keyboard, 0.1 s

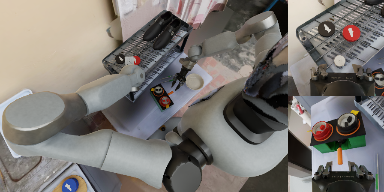R 228 1018 431, -37 76 -53, -45 35 82, 43. L -85 776 408, -12 87 48, 99 7 13, 72. Camera 1091, 0 94 34, 100 0 0

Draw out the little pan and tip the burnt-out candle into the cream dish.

R> f1 x1
